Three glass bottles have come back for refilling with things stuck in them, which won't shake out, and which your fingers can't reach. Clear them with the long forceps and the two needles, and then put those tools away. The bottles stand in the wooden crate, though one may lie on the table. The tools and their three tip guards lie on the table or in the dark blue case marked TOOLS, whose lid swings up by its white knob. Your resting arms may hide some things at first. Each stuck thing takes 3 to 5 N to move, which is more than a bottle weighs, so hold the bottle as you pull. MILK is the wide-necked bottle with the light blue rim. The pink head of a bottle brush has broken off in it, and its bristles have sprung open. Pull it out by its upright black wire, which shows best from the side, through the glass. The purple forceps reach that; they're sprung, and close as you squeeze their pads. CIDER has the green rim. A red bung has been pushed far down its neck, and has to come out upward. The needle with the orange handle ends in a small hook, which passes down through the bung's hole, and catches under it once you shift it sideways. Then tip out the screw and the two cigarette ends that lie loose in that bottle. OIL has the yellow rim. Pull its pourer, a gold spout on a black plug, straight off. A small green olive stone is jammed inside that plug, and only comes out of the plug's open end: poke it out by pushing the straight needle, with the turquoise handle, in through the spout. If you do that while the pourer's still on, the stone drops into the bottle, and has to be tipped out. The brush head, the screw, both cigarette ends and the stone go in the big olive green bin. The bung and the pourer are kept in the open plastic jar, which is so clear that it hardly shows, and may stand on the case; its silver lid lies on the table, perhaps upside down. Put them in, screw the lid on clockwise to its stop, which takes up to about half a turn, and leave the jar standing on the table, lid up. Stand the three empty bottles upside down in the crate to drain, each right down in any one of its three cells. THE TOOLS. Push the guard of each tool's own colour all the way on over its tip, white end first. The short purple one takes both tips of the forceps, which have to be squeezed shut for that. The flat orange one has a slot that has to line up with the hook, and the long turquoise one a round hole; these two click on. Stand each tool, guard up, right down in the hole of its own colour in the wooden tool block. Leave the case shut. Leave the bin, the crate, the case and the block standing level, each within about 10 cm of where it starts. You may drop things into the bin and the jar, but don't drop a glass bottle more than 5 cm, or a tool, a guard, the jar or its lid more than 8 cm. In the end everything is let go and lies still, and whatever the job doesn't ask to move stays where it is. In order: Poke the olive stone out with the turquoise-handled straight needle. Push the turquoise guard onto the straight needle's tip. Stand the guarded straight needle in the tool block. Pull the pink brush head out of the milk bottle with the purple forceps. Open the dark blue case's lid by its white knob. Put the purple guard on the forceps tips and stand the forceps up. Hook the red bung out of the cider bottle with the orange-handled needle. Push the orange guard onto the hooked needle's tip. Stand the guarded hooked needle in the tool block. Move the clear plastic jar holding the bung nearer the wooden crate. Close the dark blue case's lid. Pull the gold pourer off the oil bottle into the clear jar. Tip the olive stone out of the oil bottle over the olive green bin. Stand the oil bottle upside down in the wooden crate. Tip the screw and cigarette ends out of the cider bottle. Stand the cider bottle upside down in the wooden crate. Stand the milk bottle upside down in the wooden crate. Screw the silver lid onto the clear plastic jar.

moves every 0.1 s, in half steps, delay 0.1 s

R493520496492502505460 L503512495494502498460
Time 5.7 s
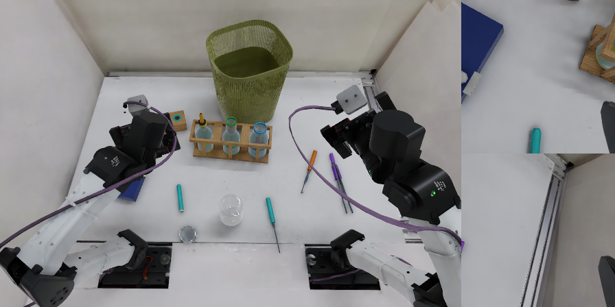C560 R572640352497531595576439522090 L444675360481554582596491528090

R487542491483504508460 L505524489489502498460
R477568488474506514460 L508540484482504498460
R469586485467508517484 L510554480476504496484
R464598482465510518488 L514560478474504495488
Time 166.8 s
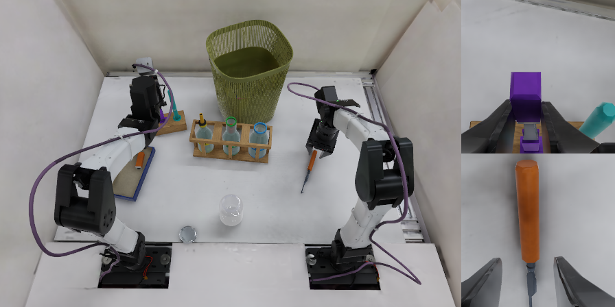C560 R571723378508598519592501461034 L434683414479525594597497523014

L501508498
L501508498
L501508498
L501508498
L499508497
L499508497
L499506497
L499508497
L499506497
L499506497
L501506498
L499506497
L499506497
L499506497
L499506497
L499506497
L499506497
L499506497497500501521
L499506497497500501521
L499506497497500501519
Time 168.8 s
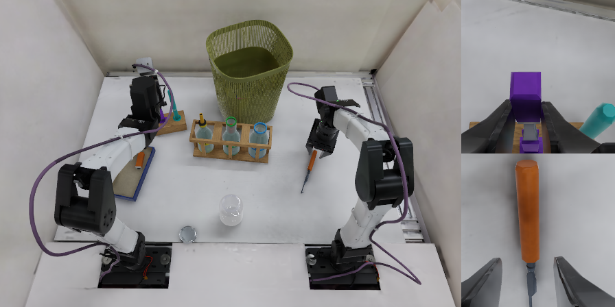C560 R571723378508598519592501461034 L434686413478528593597499523032

L501484506
L502462511514500497500
L503458514516500498500
L503458514514500497500
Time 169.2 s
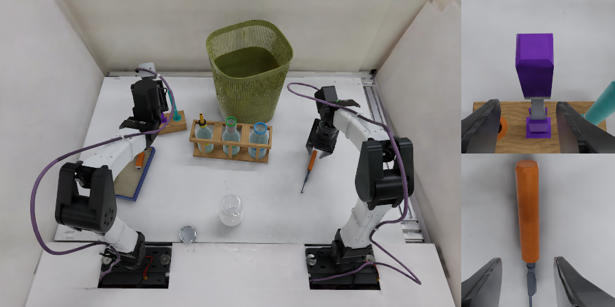C560 R571723378508598519592501461034 L434689412478532592597500523034

L502460511514500497500
L501464510511500498500
L502466508511500498500
L500472507508500498500
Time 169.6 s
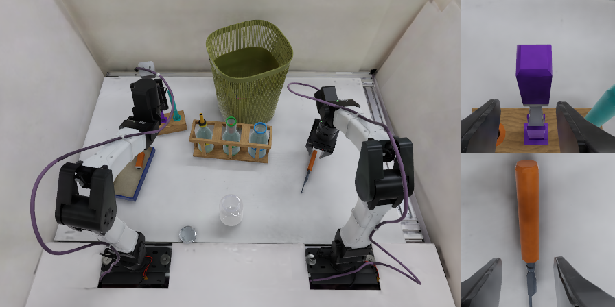C560 R571723378508598519592501461034 L434687413478529593597499523034

L502478504506500499500
L500488500
L501494498
hold
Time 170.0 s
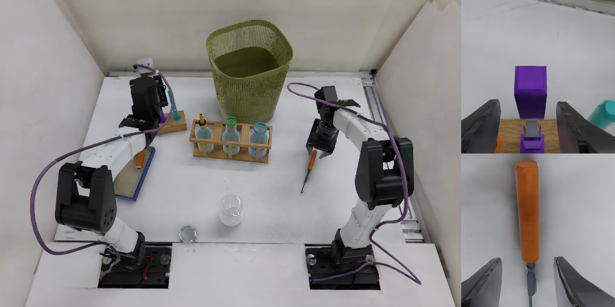C560 R571723378508598519592501461034 L434684414479527594597498523034

hold
hold
hold
hold
L499504497
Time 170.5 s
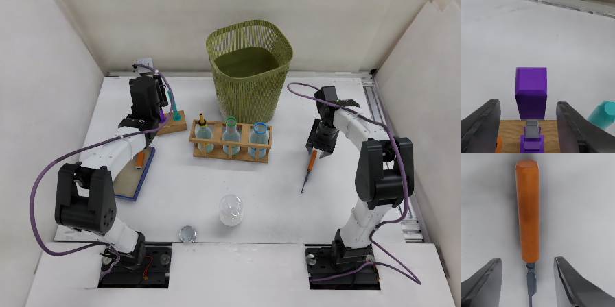C560 R571723378508598519592501461034 L434684414479526594597498523034

L498506499
L498506499
L498506499
L501506498
L501506498
L501504498
L498504499
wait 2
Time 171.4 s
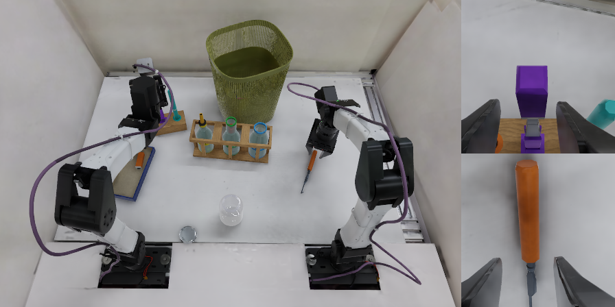C560 R571723378508598519592501461034 L434684414479527594597498523034

hold
R498502496493500503500 L502502497
R497502491488500504500 L504502491
R495504485481500507500 L505500482
R494506487477500509500 L505500470497498501500
R493512488474500511500 L510498452
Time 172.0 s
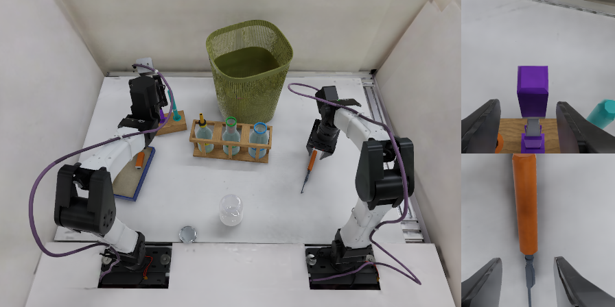C560 R571722376505599516592501460034 L434682413479525594597497523034

R492518483469498511500 L514504438
R491520480466498511500 L529518423496508502527
R491518477465498510500 L542528417497514501527
R492514483472498510500 L534534436496512502520
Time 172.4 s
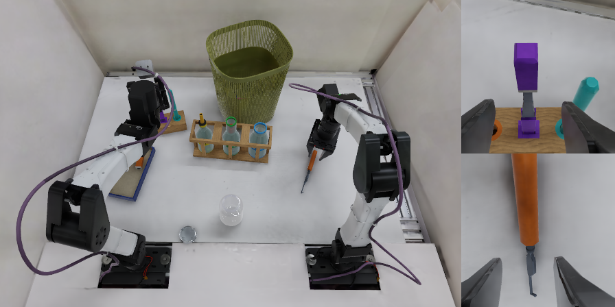C560 R570723375500600504592501460034 L438678403482523596598497519060

R493516481473498509500 L546532444499518502500
R495516482473498509500 L551532447501522503500
R494516487476498508500 L553538444501524503500
R493518488475498510500 L564532442503528502500
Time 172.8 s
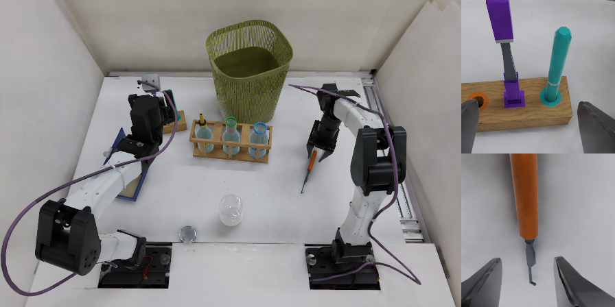C560 R570724374497600496592501460034 L445681394491523597599497510061

R494518487473500509500 L571526446509530501500
R494518487473500509500 L574528448509532501500
R495520485474500507500 L578534450506534502500
R495520482473498509500 L580532454506536502500
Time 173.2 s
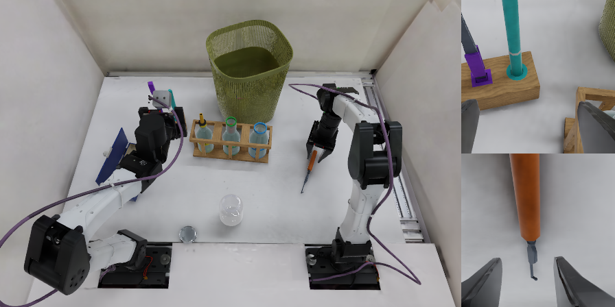C560 R569726374494599488592501460034 L455683386505520598600497496061

R495518482473498509500 L583532456509536501500
R494520484475498510500 L589536458509538501500
R495522482475500510500 L593536463509540501500
R494520480476500508500 L589530470509538501500
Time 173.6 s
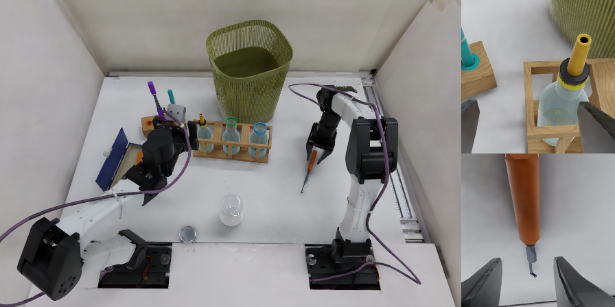C560 R569728373491598480592501460034 L467686379522517596598497478061

R495522482476500508500 L592532479510538499500
R494526484477500506500 L596542484509540501500
R493524486478498507500 L584546488506536502500
R494530487482500505500 L575544499506534502500
